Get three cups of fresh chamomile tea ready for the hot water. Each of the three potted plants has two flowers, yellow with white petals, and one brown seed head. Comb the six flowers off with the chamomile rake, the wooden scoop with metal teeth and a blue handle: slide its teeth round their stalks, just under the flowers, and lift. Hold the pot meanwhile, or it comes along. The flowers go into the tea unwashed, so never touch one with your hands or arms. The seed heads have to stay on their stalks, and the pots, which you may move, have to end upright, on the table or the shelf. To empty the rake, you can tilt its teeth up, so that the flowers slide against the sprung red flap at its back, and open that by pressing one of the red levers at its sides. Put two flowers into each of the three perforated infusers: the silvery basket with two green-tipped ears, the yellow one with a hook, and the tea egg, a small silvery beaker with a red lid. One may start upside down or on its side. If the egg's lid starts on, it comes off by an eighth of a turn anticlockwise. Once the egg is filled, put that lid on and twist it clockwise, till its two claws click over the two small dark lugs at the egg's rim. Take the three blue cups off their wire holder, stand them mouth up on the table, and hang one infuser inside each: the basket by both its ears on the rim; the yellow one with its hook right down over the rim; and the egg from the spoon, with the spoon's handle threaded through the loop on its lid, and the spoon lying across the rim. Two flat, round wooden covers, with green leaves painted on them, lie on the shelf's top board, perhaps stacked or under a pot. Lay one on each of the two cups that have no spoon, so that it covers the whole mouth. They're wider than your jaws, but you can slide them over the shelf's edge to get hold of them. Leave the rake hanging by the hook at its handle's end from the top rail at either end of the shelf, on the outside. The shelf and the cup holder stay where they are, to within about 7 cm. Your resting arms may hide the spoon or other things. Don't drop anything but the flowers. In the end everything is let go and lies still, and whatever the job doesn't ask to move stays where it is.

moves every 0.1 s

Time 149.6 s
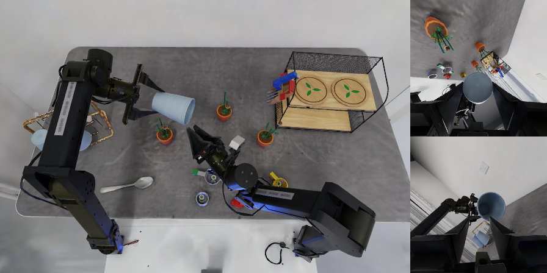C566 R490656324437475573532578554041 L468659346578562510533446578061

hold
hold
hold
hold
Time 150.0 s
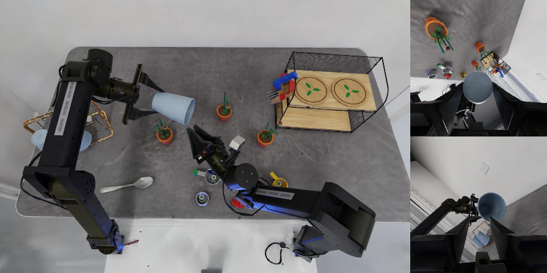C566 R490656323437474573532578555041 L468659346578562510533446578061

R494495508
R490491515
R489494515
R490498513
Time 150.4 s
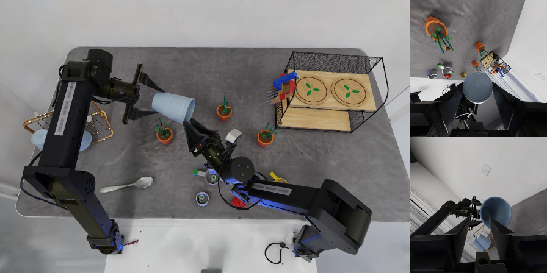C566 R487652328437473573531577556041 L468659346578562510533446578061

R491498511
R492498511
R493500509
R495501507
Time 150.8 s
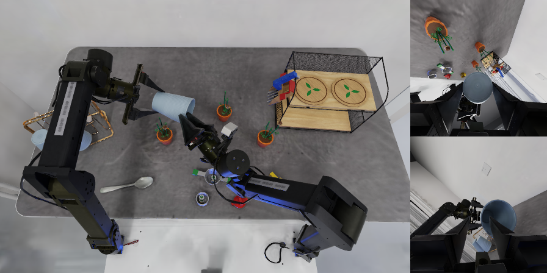C566 R485650331437473573532577556041 L468659346578562510533446578061

R495501506
R495500506
R495501507
R495501507
